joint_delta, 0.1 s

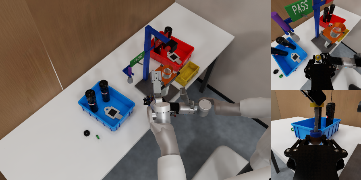R joints 20 -1 -36 -53 11 -24 10, 535 102 79, 76 65 -1, 65 -76 0, 30. L joints -49 45 58 -96 -65 45 4, 537 102 163, 55 -45 -70, -64 -77 -1, 26. Camera 168 610 1183, 37 -40 -84, -73 -68 0

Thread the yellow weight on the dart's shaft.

R500500500501500499500470 L509497508508508487497474
